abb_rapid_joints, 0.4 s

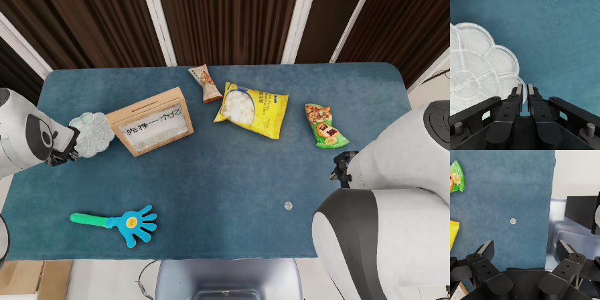R joints 1 -41 1 -152 0 113 44, 339 -240 330, 3 -1 -100, -100 -4 -3, 85. L joints 21 30 1 -116 -1 146 88, 559 484 63, 1 1 -100, -95 33 -1, 6. Camera 210 -23 892, 39 2 -92, -1 -100 -2
T_ROB_R: MoveAbsJ [0.8,-40.7,0.6,-152.5,0.1,113.2,44.2], vmax, fine, tool0;
T_ROB_R: g_MoveTo 84.9;
T_ROB_L: MoveAbsJ [21.2,30.0,1.4,-115.6,-1.4,146.3,87.7], vmax, fine, tool0;
T_ROB_L: g_MoveTo 6.3;

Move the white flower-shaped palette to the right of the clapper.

T_ROB_L: MoveAbsJ [21.2,29.6,1.5,-115.8,-1.2,146.0,87.6], vmax, fine, tool0;
T_ROB_L: g_MoveTo 0.3;
